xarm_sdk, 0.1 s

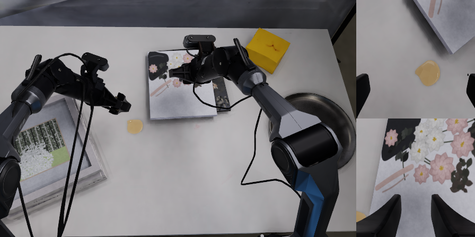R 472 -80 121, 36 33 -87, 19 -94 -28, 31. L 405 133 116, 19 -45 -87, -55 -78 28, 100. Camera 1 3 860, 42 -6 -91, -5 -100 4
right.set_servo_cartesian([471.6, -80.3, 121.0, -162.2, -23.7, 3.9])
right.set_gripper_position(267)
left.set_servo_cartesian([405.1, 133.2, 116.4, 162.1, -23.4, -28.0])
left.set_gripper_position(850)

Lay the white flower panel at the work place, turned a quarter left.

right.set_servo_cartesian([486.4, -112.6, 100.3, -162.6, -22.4, 1.1])
right.set_gripper_position(252)
left.set_servo_cartesian([429.9, 94.8, 102.7, 163.2, -24.2, -35.4])
